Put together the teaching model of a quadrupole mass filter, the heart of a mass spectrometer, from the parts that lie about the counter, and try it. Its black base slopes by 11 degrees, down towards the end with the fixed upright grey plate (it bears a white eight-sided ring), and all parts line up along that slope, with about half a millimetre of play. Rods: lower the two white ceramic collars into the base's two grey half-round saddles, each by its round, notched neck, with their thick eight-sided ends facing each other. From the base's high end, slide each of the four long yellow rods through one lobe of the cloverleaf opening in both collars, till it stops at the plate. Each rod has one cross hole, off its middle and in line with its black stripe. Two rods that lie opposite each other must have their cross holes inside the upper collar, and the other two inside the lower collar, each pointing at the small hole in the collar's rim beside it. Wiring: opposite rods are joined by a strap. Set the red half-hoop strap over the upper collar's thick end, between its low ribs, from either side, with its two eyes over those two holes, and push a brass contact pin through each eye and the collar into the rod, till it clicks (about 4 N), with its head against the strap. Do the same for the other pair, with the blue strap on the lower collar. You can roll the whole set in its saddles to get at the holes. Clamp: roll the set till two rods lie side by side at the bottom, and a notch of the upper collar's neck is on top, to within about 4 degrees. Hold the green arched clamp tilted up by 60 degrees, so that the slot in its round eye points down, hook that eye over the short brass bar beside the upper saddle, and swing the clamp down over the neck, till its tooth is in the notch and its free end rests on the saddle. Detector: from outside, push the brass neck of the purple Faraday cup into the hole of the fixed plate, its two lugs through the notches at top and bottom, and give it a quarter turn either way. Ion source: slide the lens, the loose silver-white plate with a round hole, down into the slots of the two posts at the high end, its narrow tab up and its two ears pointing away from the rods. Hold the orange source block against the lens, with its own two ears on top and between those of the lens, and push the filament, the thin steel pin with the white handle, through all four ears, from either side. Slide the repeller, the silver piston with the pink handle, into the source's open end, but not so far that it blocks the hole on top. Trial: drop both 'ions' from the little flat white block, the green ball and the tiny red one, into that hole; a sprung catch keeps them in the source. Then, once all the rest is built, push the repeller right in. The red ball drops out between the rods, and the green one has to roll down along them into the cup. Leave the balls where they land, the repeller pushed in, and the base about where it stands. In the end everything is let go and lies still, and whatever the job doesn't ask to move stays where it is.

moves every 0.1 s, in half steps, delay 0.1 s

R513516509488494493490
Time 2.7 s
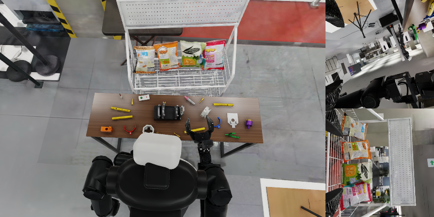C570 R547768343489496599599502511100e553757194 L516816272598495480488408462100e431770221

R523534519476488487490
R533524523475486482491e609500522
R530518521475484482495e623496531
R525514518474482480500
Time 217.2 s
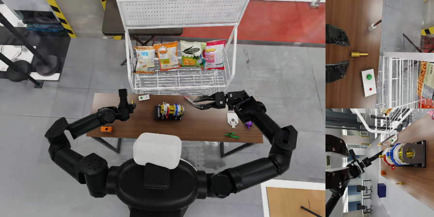C570 R542763353406533500500500400020e619707276 L444816374501587550600499501030e379729291

L502502500
hold
hold
hold
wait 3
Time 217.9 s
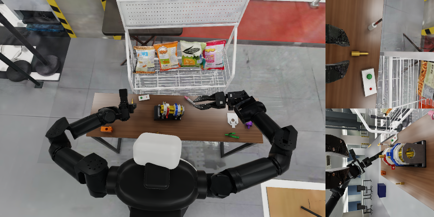C570 R542763353406533500500500400020e619707276 L444817373500587550600499501030e380730292

hold
L500516508
L502528514500496500500
L502530514
L502524510
L501520510
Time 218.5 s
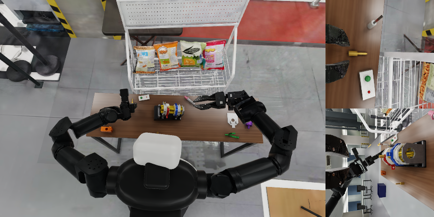C570 R542763353406533500500500400020e619707276 L444821376500587550600499503030e382732293

L500516508
L502514508
L500510506
L501510504
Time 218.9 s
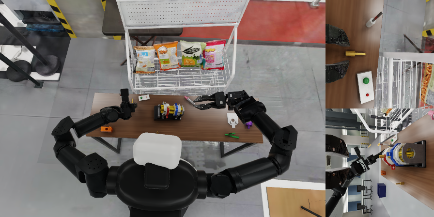C570 R542763353406533500500500400020e619707276 L444824378499587550600499503030e383733294

L501510506
L501512506
L501508504
L500504500498500500471
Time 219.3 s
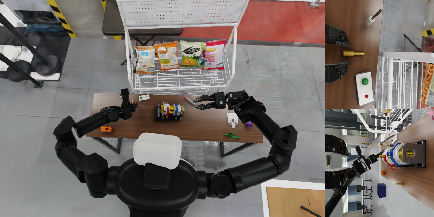C570 R542763353406533500500500400020e619707276 L444827379499587550600499503030e384734295

L500500500500500500471
L502500500500500500479
L501502498500502500490
L501502498500502500490
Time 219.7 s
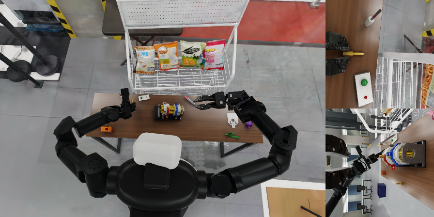C570 R542763353406533500500500400020e619707276 L444826379499587550600499504012e385734295

L501502498500500500490
hold
hold
L501502496
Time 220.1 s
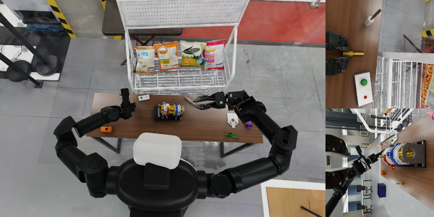C570 R542763353406533500500500400020e619707276 L444826379499586550600499504012e384734295

L501502496
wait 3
L499478490
L498452482
L511432462501500496490
L525426444502500491490
L540448438501502489490
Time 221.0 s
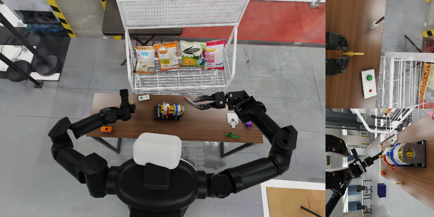C570 R542763353406533500500500400020e619707276 L445818372500587549600498504012e380731292

L544464447502502491490
L545470451500500494490
L550474454500500492490
L555478455500502492490
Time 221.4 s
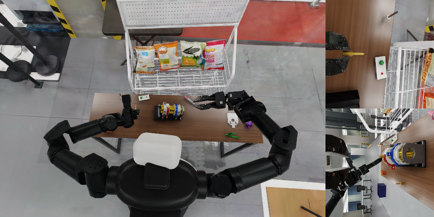C570 R542763353406533500500500400020e619707276 L454811361505587549600492503012e378730288

L557480455502502491490
L539486474500502494490e506522492
L540492471499502494490e511524495
L550486471502498491490
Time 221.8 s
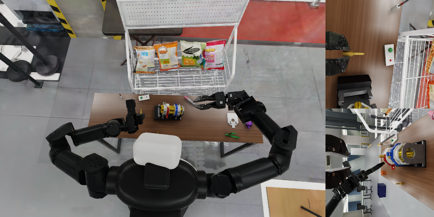C570 R542763353406533500500500400020e619707276 L463808353510587549599488502012e379734287

L566486459501500489490
L541492473
L541494475500502494490
L553490472500500494490
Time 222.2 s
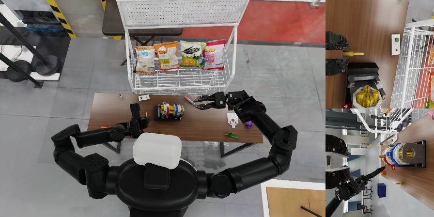C570 R542763353406533500500500400020e619707276 L472807347514586549598483503012e382739287

L570490460500502492490
L546492476500502494490
L544496477500502494490
L554494478500500492490
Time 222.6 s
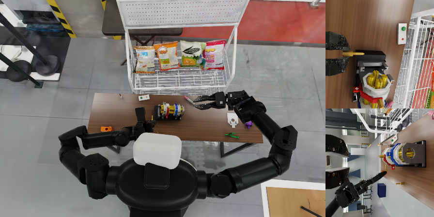C570 R542763353406533500500500400020e619707276 L482806341517585549598479502012e387744288

L572494465499502490490
L545494480500500494490
L545498482500500494490
L558496485500500494490
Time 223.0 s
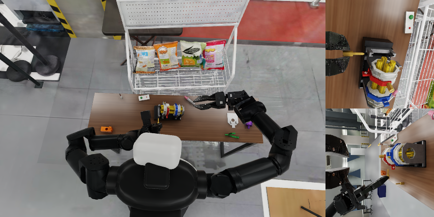C570 R542763353406533500500500400020e619707276 L492805335521585549597474502012e393750289

L575500477500502492490
L545498489
L544504495499500496490
L555504505501498496490
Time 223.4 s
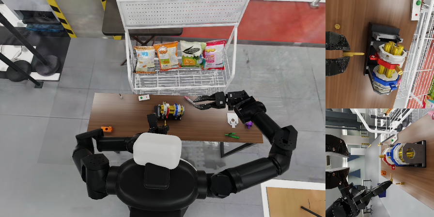C570 R542763353406533500500500400020e619707276 L503805332525584548595470501012e401755290

L565502502
L548502502499500496490
L533502514
L523504525501498496490
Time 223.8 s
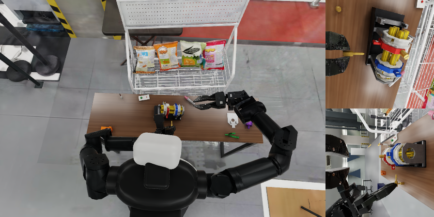C570 R542763353406533500500500400020e619707276 L513806331527583548595468501012e410759292

L518500529
L514500523
L514498521
L511498520
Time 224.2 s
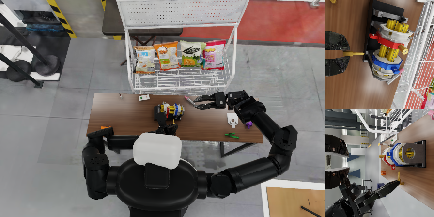C570 R542763353406533500500500400020e619707276 L517808335528583548594467502012e413759293

L511498518e506490517
L509498518e504490517
L511498518501500498490
L508498515
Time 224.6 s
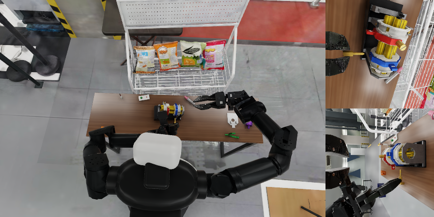C570 R542763353406533500500500400020e619707276 L519808337529583548594466502012e414758295

L503496512
L501494510
L500494508
L500496508
L500496508
L500496508
L500496508
L500496508
L500496506
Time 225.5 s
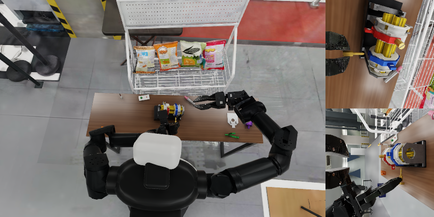C570 R542763353406533500500500400020e619707276 L519808338529583548594466502012e415758295

hold
hold
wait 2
L501500504502502500490
L502500508
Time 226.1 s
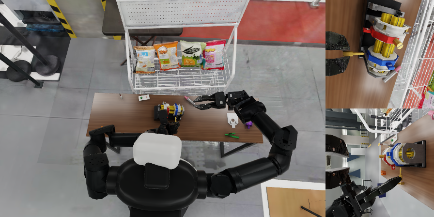C570 R542763353406533500500500400020e619707276 L519807338530582548594465502012e415758296

L496502509
L496502509
L498502509
L498502509
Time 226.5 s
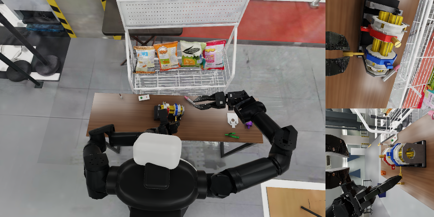C570 R542763353406533500500500400020e619707276 L519808340530582549594465501012e414757296

L498502507
L500500508e497488513
L498500509e497488513
L497500511
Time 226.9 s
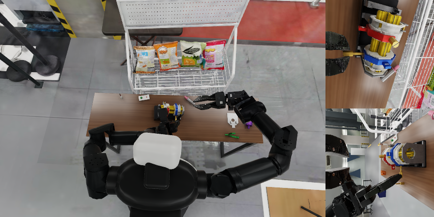C570 R542763353406533500500500400020e619707276 L520808341530582548594465501012e414756297

L497502511
L499502513
L499500511
L499500511
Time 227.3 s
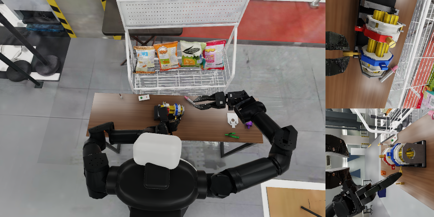C570 R542763353406533500500500400020e619707276 L519808343530582549594465501012e414755298

L500500506
L500500508
L500500508
L500500508e497488513
